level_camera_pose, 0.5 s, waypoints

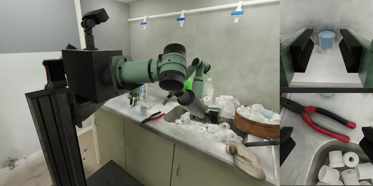R 177 391 881, -48 86 19, 39 1 92, 72. L -59 492 1070, -12 98 -17, 79 0 -62, 31. Camera 658, 0 34 94, 100 0 0
R544598470452586519539501592072 L485623518488598483579500438031

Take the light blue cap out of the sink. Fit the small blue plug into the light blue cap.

R544598470453586519538501592072 L485625517487598484578500438009
